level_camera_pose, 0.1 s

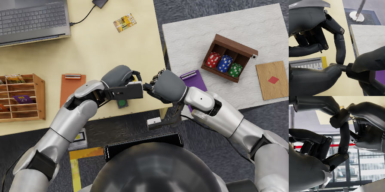R 7 1046 197, -66 69 30, -56 -72 41, 15, tips 48 118 96, 42 136 120, 16 103 60, 2 115 66, -20 114 63. L -16 1068 210, 65 71 -26, -39 3 -92, 6, tips 58 -129 94, 44 -139 106, 21 -111 51, 1 -118 56, -19 -119 55. Camera 1260, 0 99 16, 100 0 0
R502762299434569530444428541015t500500500i500500500m500500500r500500500l500500500 L496767302565571474461503408006t500500500i500500500m500500500r500500500l500500500

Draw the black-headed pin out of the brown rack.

R502762299434569530444428541032i500499500 L496767302565571474461503408000
